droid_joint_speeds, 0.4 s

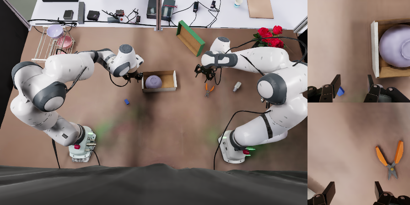R joints 11 13 10 -131 14 133 44, 434 -318 96, -24 14 -96, -55 -84 2, 73. L joints -34 8 -9 -131 0 137 -43, 382 173 140, -4 -1 -100, 2 -100 1, 52. Camera -147 4 1219, 32 2 -95, 3 -100 -1

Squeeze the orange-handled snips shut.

[-0.10, 0.00, -0.09, -0.03, -0.08, -0.08, -0.43, 0.09, 0.02, -0.05, -0.01, -0.07, -0.01, 0.02, 0.32, 0.41]
